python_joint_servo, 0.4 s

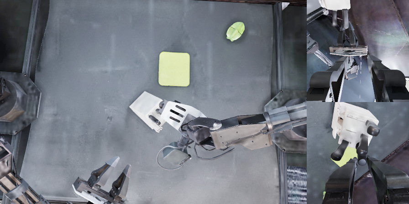R joints 16 -2 20 -35 57 -36, -12 -56 171, 36 42 -83, 26 81 53, 14. L joints -50 34 1 83 107 -89, -172 63 206, 83 -55 10, 39 71 59, 34. Camera -164 -12 973, 20 1 -98, 6 -100 1
right.servo_j([0.285, -0.039, 0.342, -0.611, 0.991, -0.635])
right.gripper.move(0.014)
left.servo_j([-0.881, 0.588, 0.023, 1.457, 1.869, -1.558])
left.gripper.move(0.034)

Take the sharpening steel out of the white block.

right.servo_j([0.338, -0.148, 0.331, -0.572, 1.071, -0.670])
right.gripper.move(0.000)
left.servo_j([-0.792, 0.553, 0.075, 1.506, 1.799, -1.567])
left.gripper.move(0.033)
